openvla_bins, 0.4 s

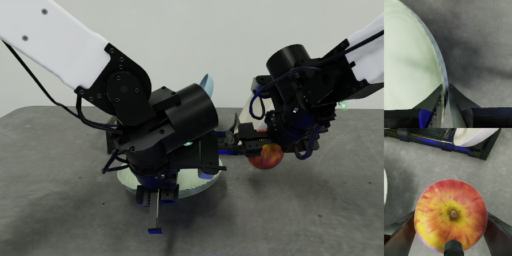R 141 43 621, -16 43 89, 97 -8 21, 67. L -46 108 532, 8 56 82, 0 83 -56, 6. Camera 345, 0 -94 -35

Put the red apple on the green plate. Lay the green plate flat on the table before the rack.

128 128 128 128 128 128 162 129 142 133 128 128 131 0
